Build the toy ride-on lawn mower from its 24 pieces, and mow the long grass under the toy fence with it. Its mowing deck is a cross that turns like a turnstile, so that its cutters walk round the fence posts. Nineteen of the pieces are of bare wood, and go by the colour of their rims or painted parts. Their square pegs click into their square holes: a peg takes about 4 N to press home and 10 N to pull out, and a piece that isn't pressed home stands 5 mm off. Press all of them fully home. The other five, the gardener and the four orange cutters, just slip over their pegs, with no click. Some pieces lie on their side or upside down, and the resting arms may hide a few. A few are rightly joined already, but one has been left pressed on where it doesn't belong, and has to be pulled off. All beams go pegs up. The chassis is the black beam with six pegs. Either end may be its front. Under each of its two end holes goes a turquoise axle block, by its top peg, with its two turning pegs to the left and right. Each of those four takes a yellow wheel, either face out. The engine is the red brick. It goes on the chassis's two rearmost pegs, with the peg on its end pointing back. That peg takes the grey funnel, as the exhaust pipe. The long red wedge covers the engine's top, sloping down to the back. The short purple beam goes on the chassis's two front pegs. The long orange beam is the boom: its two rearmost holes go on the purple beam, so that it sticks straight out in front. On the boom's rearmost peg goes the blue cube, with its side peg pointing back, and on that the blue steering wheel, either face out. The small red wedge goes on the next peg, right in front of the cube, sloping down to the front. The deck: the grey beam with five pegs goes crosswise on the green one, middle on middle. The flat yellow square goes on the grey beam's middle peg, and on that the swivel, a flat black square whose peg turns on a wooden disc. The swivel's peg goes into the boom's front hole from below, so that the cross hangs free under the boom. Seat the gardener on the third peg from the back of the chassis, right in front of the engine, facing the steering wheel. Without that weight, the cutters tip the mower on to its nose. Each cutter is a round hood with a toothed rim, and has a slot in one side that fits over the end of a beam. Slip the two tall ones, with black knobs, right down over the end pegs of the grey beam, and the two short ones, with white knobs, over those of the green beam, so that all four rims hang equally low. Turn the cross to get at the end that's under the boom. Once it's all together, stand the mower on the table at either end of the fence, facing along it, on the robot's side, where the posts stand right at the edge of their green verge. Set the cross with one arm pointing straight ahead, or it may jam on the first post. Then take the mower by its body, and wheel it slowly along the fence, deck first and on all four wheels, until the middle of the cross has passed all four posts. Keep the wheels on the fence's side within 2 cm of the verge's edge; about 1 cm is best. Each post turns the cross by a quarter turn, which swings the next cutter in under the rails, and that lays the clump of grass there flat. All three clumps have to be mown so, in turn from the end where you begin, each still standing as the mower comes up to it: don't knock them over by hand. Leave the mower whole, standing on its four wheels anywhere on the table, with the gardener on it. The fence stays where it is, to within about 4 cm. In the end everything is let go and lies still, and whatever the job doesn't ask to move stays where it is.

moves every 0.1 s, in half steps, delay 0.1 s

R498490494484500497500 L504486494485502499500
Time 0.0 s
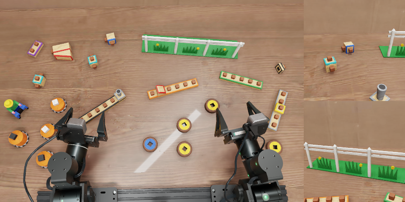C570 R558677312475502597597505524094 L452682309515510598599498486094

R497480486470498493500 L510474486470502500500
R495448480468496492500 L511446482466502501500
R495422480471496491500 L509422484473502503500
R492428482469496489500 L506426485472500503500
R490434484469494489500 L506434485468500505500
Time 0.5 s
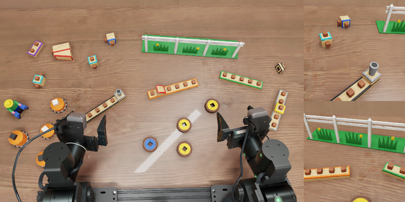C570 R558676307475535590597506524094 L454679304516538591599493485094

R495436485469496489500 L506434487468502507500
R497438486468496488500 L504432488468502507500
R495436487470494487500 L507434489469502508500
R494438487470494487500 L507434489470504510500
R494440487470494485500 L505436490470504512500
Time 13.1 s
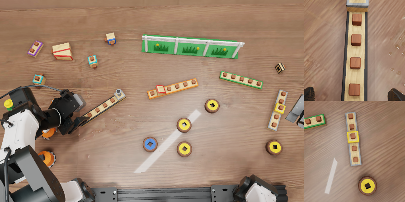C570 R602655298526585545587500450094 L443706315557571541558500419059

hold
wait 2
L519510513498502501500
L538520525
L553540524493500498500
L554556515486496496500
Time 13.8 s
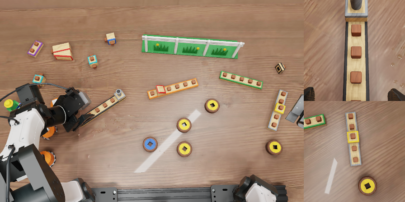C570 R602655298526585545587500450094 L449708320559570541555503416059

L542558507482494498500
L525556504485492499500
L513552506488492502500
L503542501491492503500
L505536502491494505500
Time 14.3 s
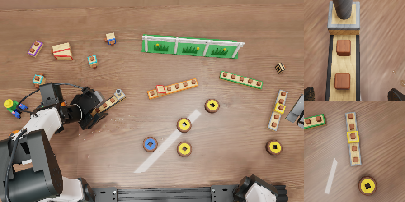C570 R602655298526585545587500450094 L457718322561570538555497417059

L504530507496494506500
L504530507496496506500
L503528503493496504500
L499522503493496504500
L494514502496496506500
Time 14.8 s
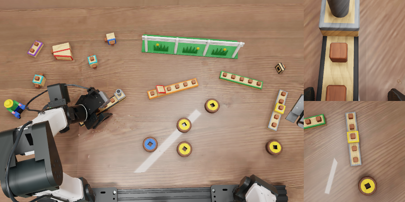C570 R602655298526585545587500450094 L460722323561570538556496417059

L490510501498496505500
L487508506500496506500
L484506510503496508500
L481504513503494508500
L479504513503494508500
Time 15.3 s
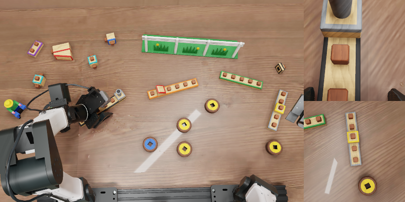C570 R602655298526585545587500450094 L459722324560570539556497417059

L480504511503494508493
L482504510500496506493
L484506508500496506500
L485506507500496506500
L485504507500496506500
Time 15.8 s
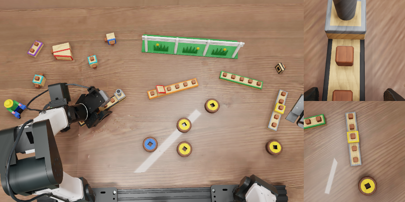C570 R602655298526585545587500450094 L459722324560570540557498418052

L485504507500496506500
L487504506500496506494
L489502506501498504494
L492500507
L494498506
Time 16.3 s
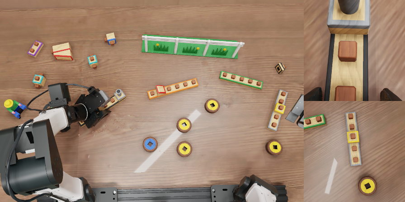C570 R602655298526585545587500450094 L458723324558571540557499418047

L496496506
L496496506
L498496505502500499494
L498496505502500499494
L499496504
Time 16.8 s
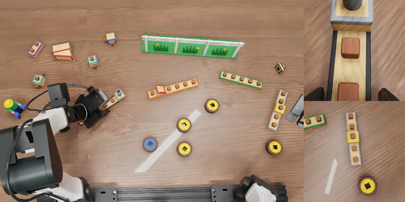C570 R602655298526585545587500450094 L457723325557572540558499419041

L501496504
hold
hold
L503498501500500500460
L502500499500500500460
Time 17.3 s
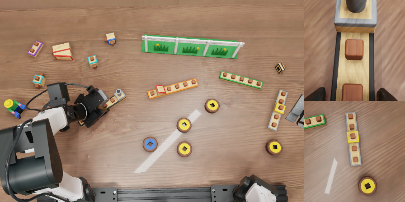C570 R602655298526585545587500450094 L457722325557571541558500419031

L502500499500500500470
L502500499500500500470
L502500499500500500470
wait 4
L504496499500504500490
L508492497
L514490497500512500490
L517488501500518500490
L516488503504518501490
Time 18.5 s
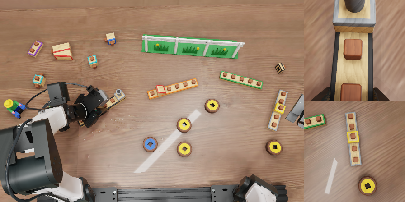C570 R602655298526585546587500450094 L458722324558572538556498417031

L520494504504520501490
L525500498502520499490
L527500497503522497490
L523500499503520497490
L521502499503518497490
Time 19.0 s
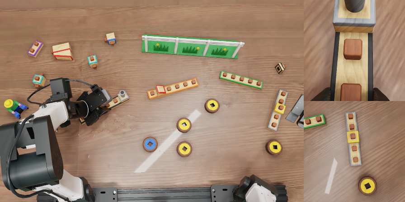C570 R602655298526585546587500450094 L460722325560573533548500412031

L518500498502514495490
L515502495501510496490
L513500495501508496490
L513500494499506496490
L513500494499506496490
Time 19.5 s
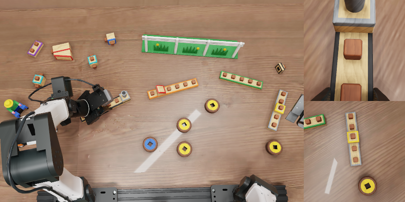C570 R602655298526585546587500450094 L461722326561572532545501411031

L513500494499506496490
L509500497
L506500498
hold
hold
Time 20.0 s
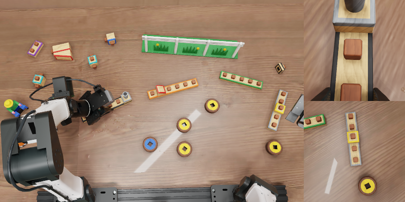C570 R602655298526585546587500450094 L462722325563571530543500410031

hold
hold
hold
R479510520499500509465
R458520539500498519465
R455522543501500521483
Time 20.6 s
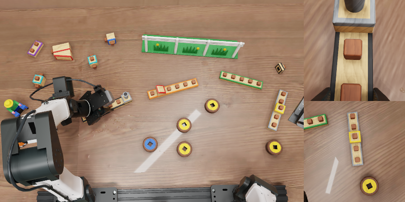C570 R599655300523585547588503452060 L462722325563571530543500410031

R452528546500502523500
R443532551497502528500
R436534554496504531500
R453524537498506524500
R448524534498506524500
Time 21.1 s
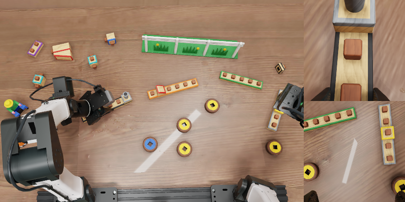C570 R589661310510589545587514452059 L462722325563571530543500410031

R440526540496504525500
R426532549491502529500
R446526533491504522500
R445520531493506522500
R436516536494506521500
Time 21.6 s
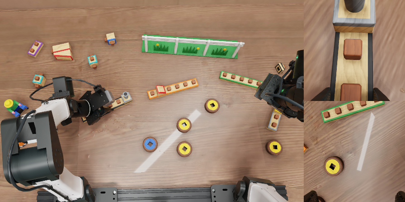C570 R578666317500591540584522450059 L462722325563571530543500410031

R422520543491506524500
R444512534494506519500
R443504532495508516500
R433500538498506518500
R421506546494506519500
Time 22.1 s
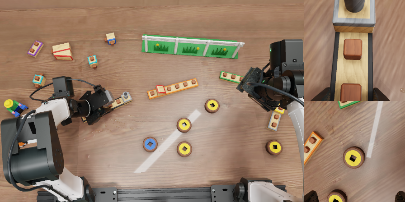C570 R566672323491594534581527447059 L462722325563571530543500410031

R441502533494506515500
R439502531493508515500
R429500533493508515500
R415508537491508518500
R438504528494508513500
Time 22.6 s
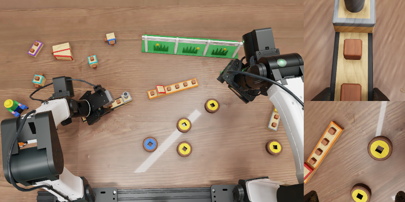C570 R553676328484595527577529443059 L462722325563571530543500410031

R437502526492510513500
R427502527492510513500
R413510530488510515500
R435508520489508512500
R433504521489510510500
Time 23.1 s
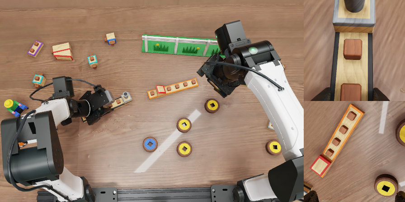C570 R540680332480596520572528437059 L462722325563571530543500410031

R424504519489510510500
R409510518486510509500
R436510509488508508500
R436510509487510506500
R427508508485512507500
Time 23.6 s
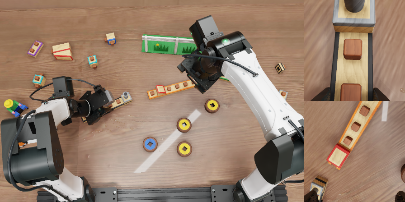C570 R527682335477596514568526431059 L462722325563571530543500410031

R408514510484512508500
R434512505485510505500
R436512503485510505500
R427508502485512505500
R408514502485512505500
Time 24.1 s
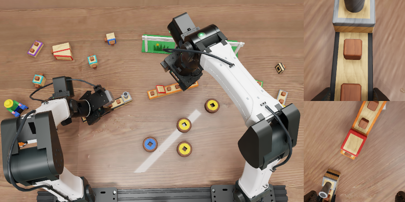C570 R513685337476597508563522426059 L462722325563571530543500410031

R431514496486510503500
R433516495486510503500
R427514495484512501500
R410518495482514502500
R432518492485510501500
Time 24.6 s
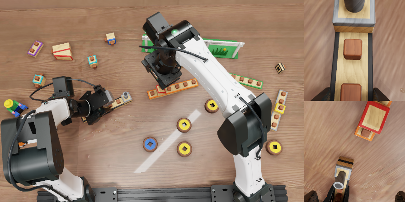C570 R498688336476597500559514420059 L462722325563571530543500410031

R435522490488514502500
R431522490489516504500
R421528487487516505500
R437530483486512503500
R457536485485514499500
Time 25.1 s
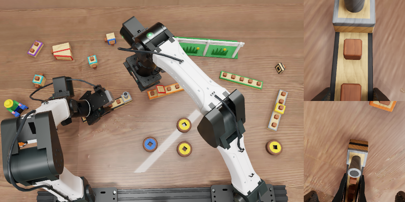C570 R485693335474597496552510415059 L462722325563571530543500410031

R473536490487516498500
R478540493486514496500
R480536490486512496500
R480534492491506499500
R483528489493504498500
